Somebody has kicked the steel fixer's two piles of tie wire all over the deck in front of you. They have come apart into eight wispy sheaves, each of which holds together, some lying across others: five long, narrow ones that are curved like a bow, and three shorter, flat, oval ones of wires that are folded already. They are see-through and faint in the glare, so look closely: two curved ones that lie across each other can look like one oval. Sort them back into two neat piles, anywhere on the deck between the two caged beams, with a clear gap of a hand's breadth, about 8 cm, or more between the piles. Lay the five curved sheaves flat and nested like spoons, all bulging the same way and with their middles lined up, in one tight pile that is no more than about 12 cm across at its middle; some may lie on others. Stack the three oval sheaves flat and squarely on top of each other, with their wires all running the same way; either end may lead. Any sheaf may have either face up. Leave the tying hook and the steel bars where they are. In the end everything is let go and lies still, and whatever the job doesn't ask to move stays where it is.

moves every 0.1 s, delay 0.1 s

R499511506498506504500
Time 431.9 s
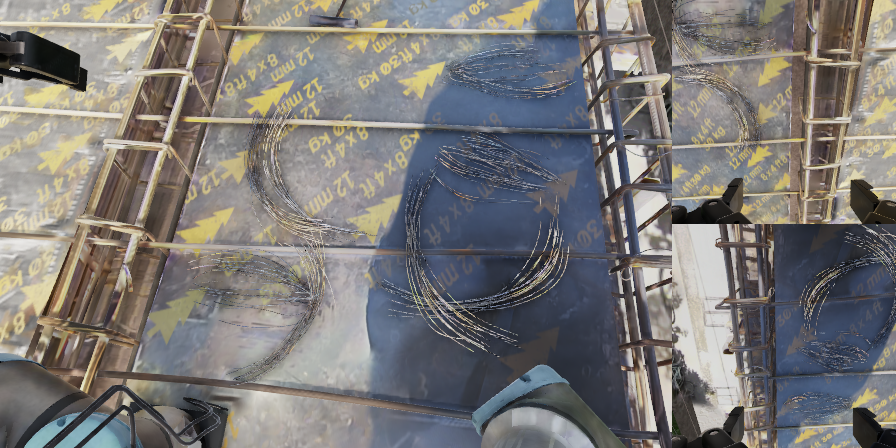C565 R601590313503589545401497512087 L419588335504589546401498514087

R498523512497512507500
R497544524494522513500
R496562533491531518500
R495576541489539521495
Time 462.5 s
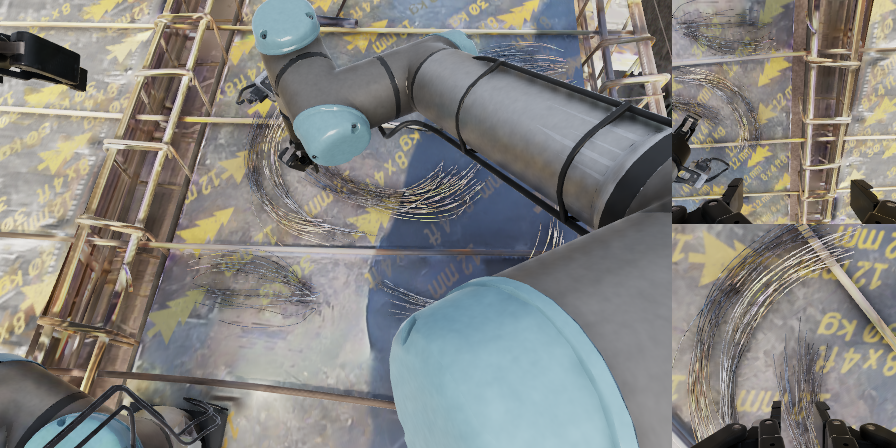C565 R481670359506600506573492568029 L419588335504589546401498514087

R407501520506550493500
R416501517506545494500
R433501513505536495500
R448502510505528496500
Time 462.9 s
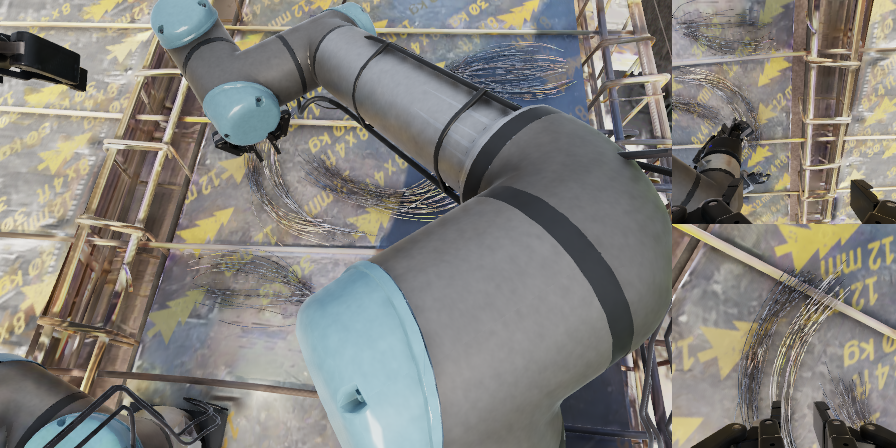C565 R456670365515599506595484526029 L419588335504589546401498514087

R466502506503518497500
R479502503502511498500
R489501501501506499500
R494501500
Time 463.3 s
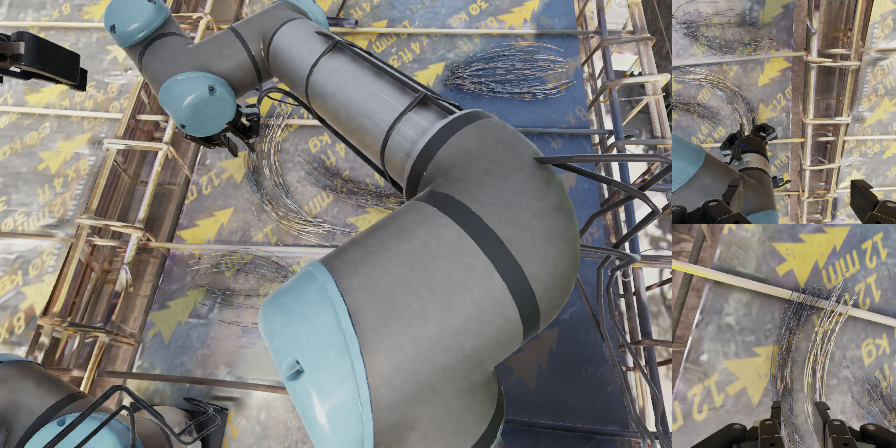C565 R448670367518598506598481512029 L419588335504589546401498514087

R497501500
R498501500
hold
hold
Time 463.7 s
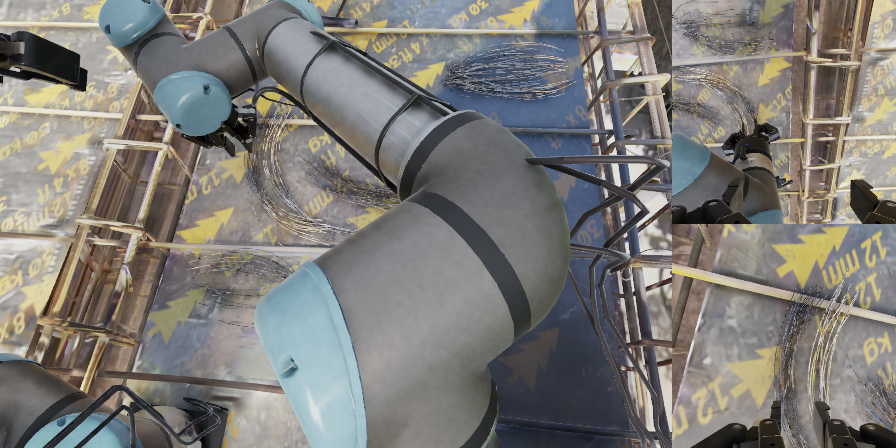C565 R447670367518598506598481510029 L419588335504589546401498514087

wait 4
R502508501498500505500
R504516502497500510500
R507529504495500515500
R509536506494500518500
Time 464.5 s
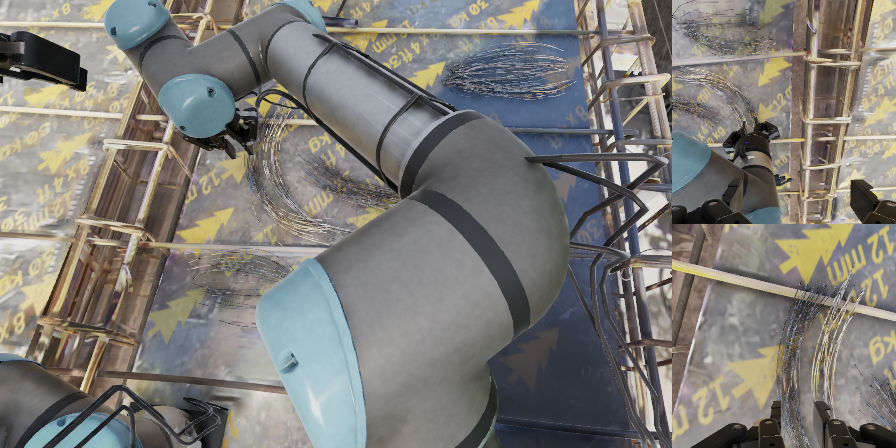C565 R447673367515599505598484511029 L419588335504589546401498514087

R508541505495500515500
R506544504496500512500
R504538503498500507500
R503533501499500504500
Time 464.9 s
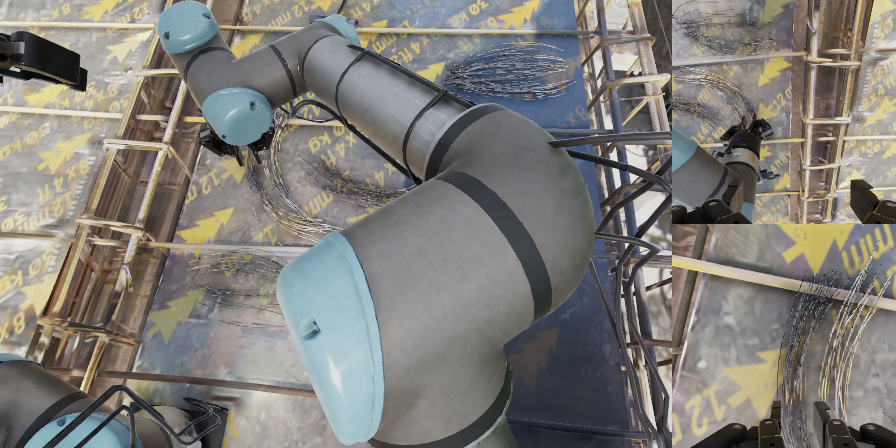C565 R449682368503600501599497511029 L419588335504589546401498514087

R502524501
R501515500
R501509500500501501470
R501505500500501500470
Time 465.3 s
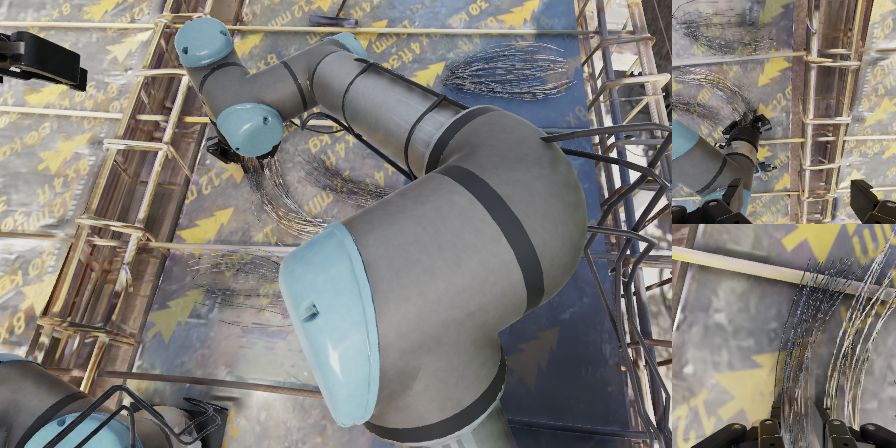C565 R449689368500600500599500511029 L419588335504589546401498514087

R501503501500501500470
hold
R501501501500500500482
R501501501500500500482
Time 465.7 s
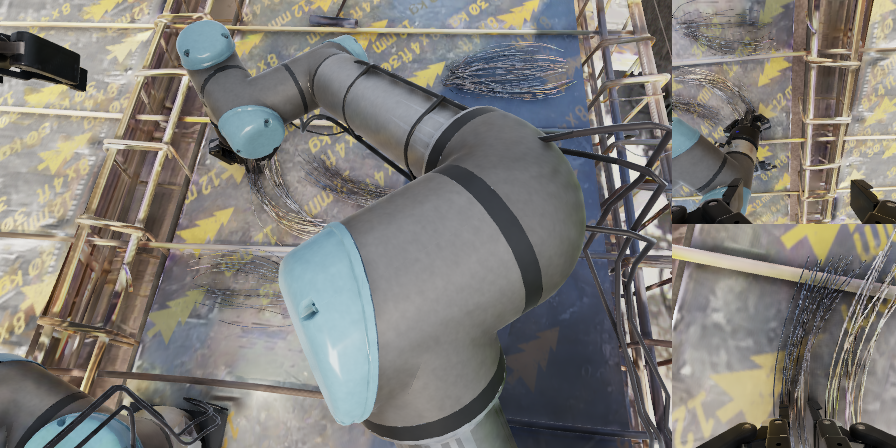C565 R450689368500600500599500511017 L419588335504589546401498514087

R501500501500500500482
hold
R500491500
R500482500
R500465500
R500448500
R499443501
R500444500
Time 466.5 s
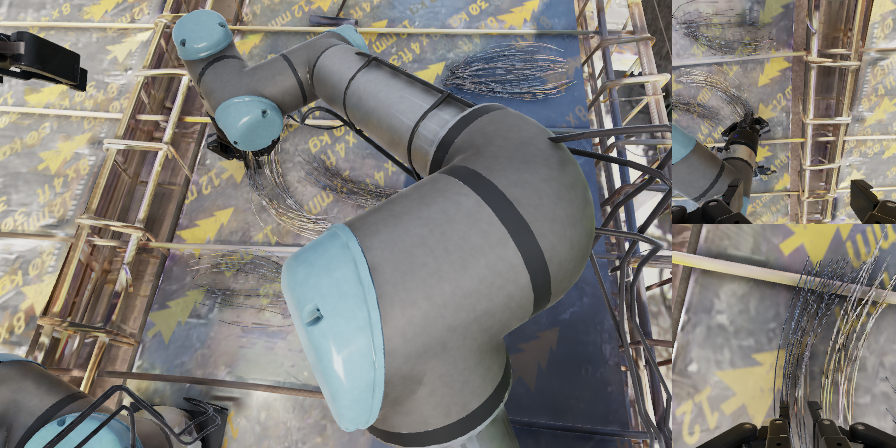C565 R450684368500600500599500511017 L419588335504589546401498514087

R500458500
R500471500
R500482500
R500488501
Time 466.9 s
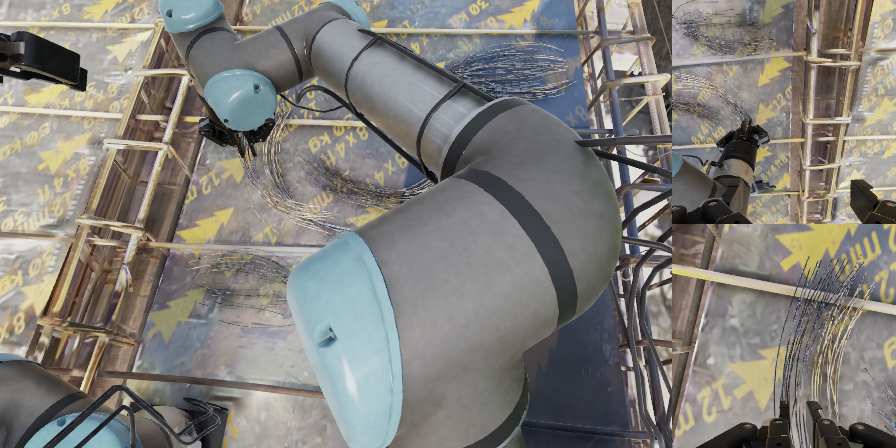C565 R450674368500600500599500511017 L419588335504589546401498514087

R499493501
R499496501
hold
hold
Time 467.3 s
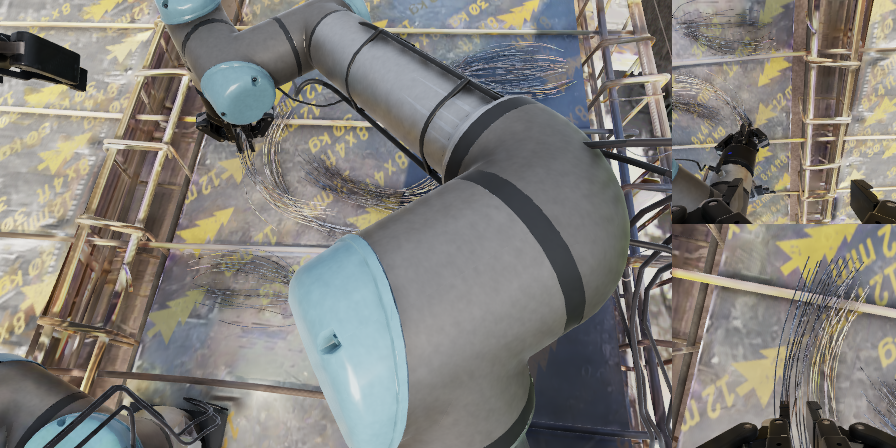C565 R450671368500600500599500511017 L419588335504589546401498514087

R500503500
R500503499
R500503499
R500503499
R500503499
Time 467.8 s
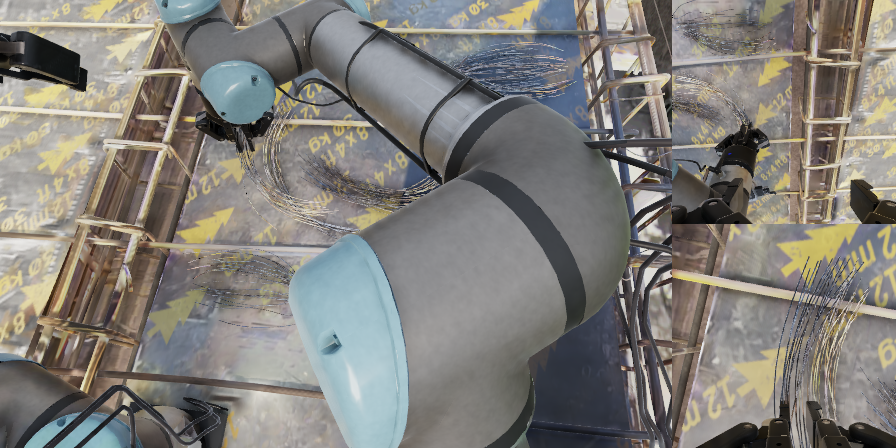C565 R450671368500600500599500511017 L419588335504589546401498514087

hold
hold
hold
hold
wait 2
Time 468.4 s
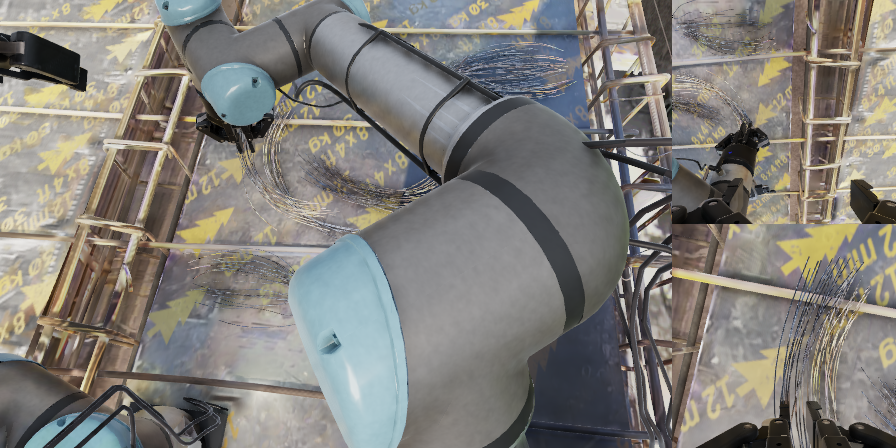C565 R450671368500600500599500511017 L419588335504589546401498514087

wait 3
R513499500499493500490
R526499499497486500490
R550499497495474500490
R569497496494464501490
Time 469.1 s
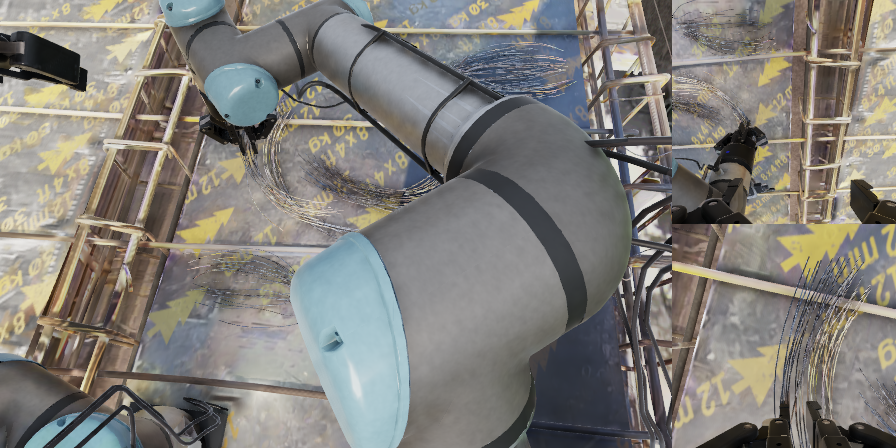C565 R453672368501600498598500518017 L419588335504589546401498514087

R585497495493455502490
R595498494492450502490
R600498494491447504490
R603498493491445504490
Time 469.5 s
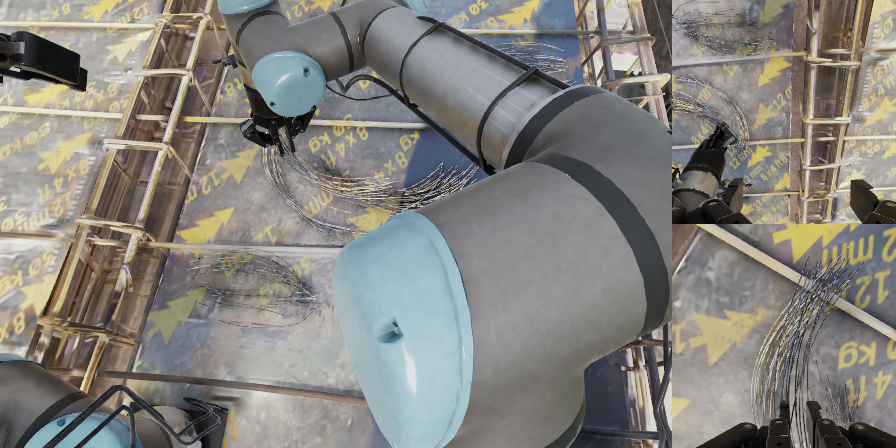C565 R471672367501600493588502548017 L419588335504589546401498514087

R598504493491448505490
R593510493491451506490
R571524495493462505490
R552537496495473504490
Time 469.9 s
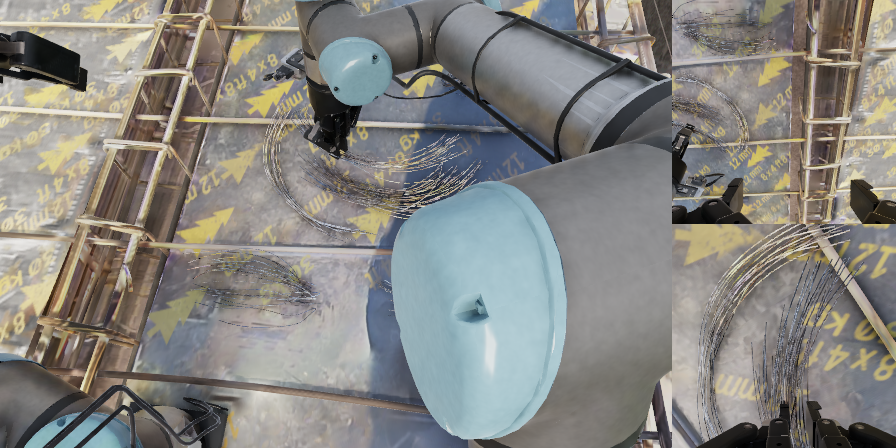C565 R494673365502599486559510580017 L419588335504589546401498514087

R532541498497484502490
R518543499499491501490
R509537499499496501490
R505530500
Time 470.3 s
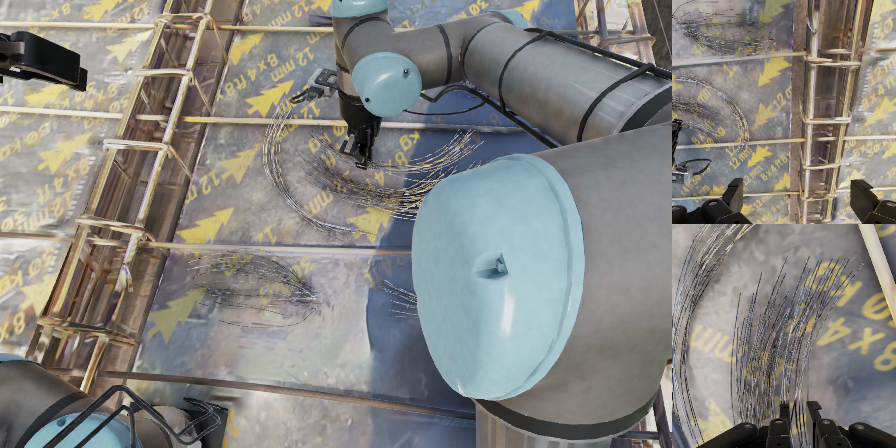C565 R504682365502599483543514589017 L419588335504589546401498514087

R503520500
R501512500
R501507500500500500514
R501504500500500500514
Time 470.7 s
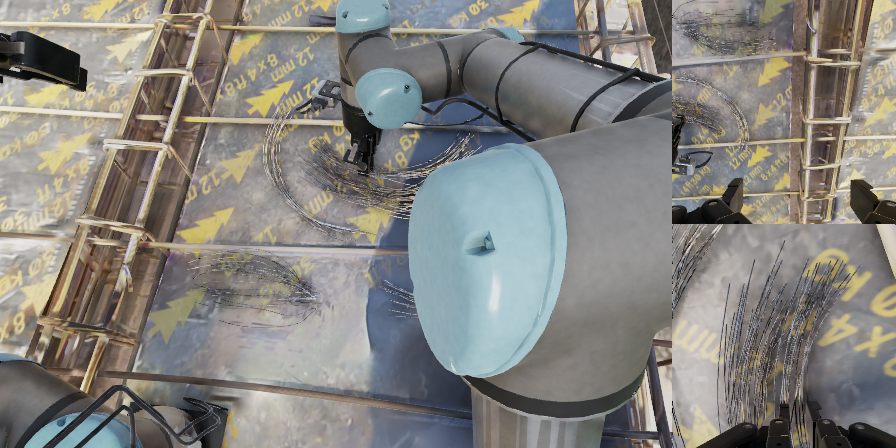C565 R504688365502598483542515589017 L419588335504589546401498514087

R501503500500500500514
R501502500500500500514
R501501500500500500507
hold
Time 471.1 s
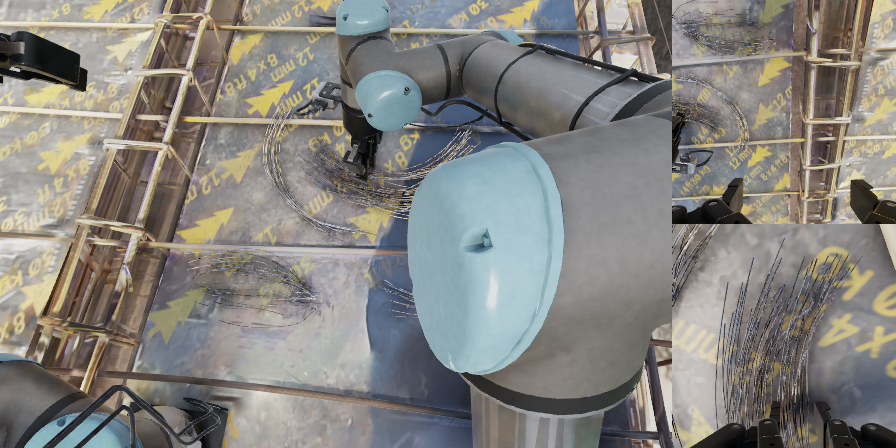C565 R505688365502598483542515589030 L419588335504589546401498514087

hold
hold
hold
hold
